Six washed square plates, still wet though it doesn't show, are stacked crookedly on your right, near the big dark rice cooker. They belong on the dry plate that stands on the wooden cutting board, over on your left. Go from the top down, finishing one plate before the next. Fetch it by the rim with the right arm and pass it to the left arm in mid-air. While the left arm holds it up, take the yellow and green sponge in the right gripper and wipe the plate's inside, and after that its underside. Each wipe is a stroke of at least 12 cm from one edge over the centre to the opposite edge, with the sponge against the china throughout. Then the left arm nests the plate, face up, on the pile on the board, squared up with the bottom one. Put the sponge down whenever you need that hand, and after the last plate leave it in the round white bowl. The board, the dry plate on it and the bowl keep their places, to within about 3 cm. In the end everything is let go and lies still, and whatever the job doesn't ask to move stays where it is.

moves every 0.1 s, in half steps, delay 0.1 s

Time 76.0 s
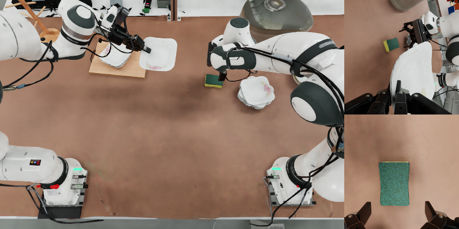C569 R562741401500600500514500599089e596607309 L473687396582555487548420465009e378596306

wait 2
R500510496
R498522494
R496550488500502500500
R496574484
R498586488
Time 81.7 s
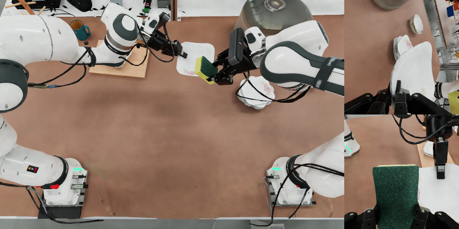C569 R531669358430571512517500599054e645591258 L512687390583555487548420465009e389603314

R502498496 L498498496
R504498494 L498498496
R504498492 L498500496
R504498492 L496500496
R504498492 L496500496
R504498492 L496500496
R504498492 L496500496
R504498492 L496500496
R504498492 L496500496
R492502500 L496500496
R478508508 L496500496
R454520522 L496500496
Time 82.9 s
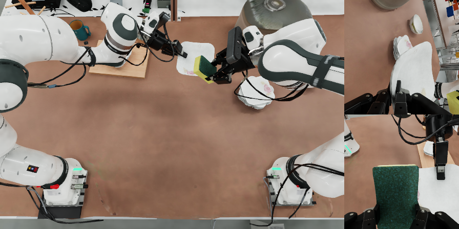C569 R530669357431571511516500599054e644591260 L512687390583555487548420465009e389603314

R430530536 L496498496
R418544548 L496498496
R412556556 L496498498
R424558554
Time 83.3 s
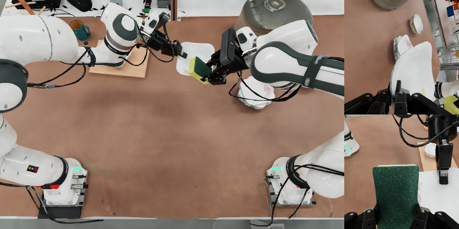C569 R524672359431572511516500599054e640590265 L512687389582555487548420464009e389603314

R440554548
R458548540
R470544532
R478530526
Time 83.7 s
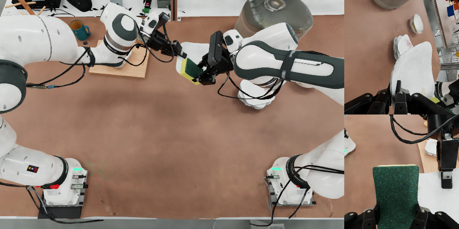C569 R519679362432572510516501599054e634589271 L512687389582555487548420464009e389603314

R480520522
R486516530 L504496500
R488516538 L504496500
R494514554 L504496500498500500491
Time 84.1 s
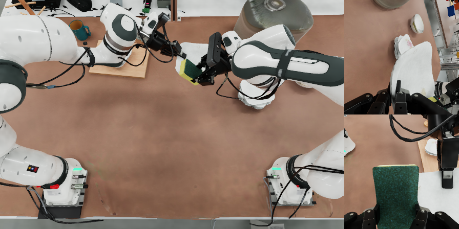C569 R518680362431572510516501599054e632589273 L511688389582556487548420464009e389603314

R500516568 L504496500
R506516584 L504496500488494502491
R512518592 L504498500480488502491
R514526606 L504498500470482504491
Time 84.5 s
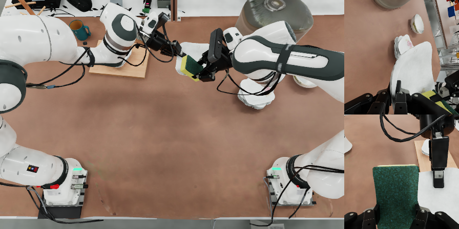C569 R520679368431571512517500599054e631589275 L511687390582556487550419468009e389603314

R517538620 L504498498462478506491
R517542630 L506496496458474506491
R515548638 L510494492456474506491
R509548640 L514492490456474506491
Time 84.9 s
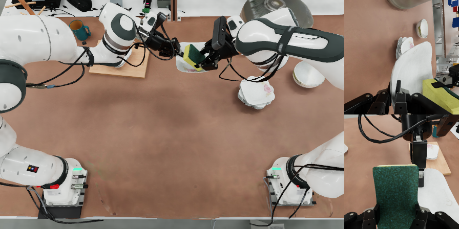C569 R524679382430570512517501599054e627590281 L510688390582556487555417490009e389603314

R495536636 L512494496456472506491
R487528624 L508496500464476506491
R486528614 L508496502470480504491
R488528600 L508496502480488502491
